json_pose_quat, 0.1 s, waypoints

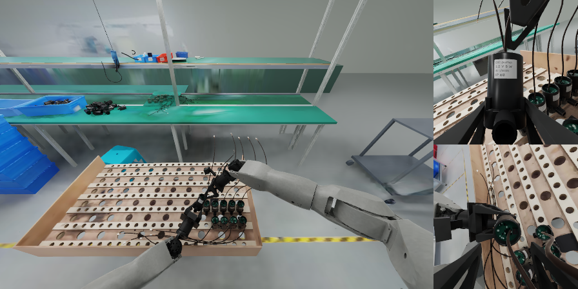R 555 102 265, -23 68 -69, 84 -22 -50, 65. L 524 158 189, 91 -40 -3, -39 -87 -29, 45. Base. Camera 157 59 927, 77 0 -64, 0 -100 0
{"right": {"position": [0.555, 0.102, 0.265], "rotation": [0.380, -0.774, -0.498, -0.093], "gripper": 0.065}, "left": {"position": [0.524, 0.158, 0.189], "rotation": [0.041, 0.673, -0.250, 0.695], "gripper": 0.045}, "base": [0.000, 0.000, 0.000]}

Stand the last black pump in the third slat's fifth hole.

{"right": {"position": [0.550, 0.119, 0.244], "rotation": [0.378, -0.774, -0.500, -0.093]}, "left": {"position": [0.523, 0.158, 0.188], "rotation": [0.041, 0.675, -0.249, 0.694], "gripper": 0.034}, "base": [0.000, 0.000, 0.001]}
